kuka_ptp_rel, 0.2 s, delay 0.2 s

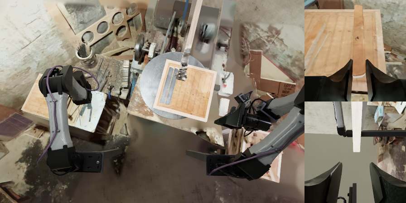R joints -39 152 57 -85 -66 -90, 180 -274 10, 25 97 0, 0 0 -100, 50. L joints 11 176 74 73 -66 -21, 378 536 -200, 18 97 -19, 98 -20 -9, 21. Camera 80 2 773, 22 2 -97, 2 -100 -1

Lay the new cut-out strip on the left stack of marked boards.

R: GRIP(50.4)
L: PTP_REL {A1 0.03, A2 1.84, A3 1.80, A4 0.08, A5 -0.01, A6 0.04}
L: GRIP(0.0)
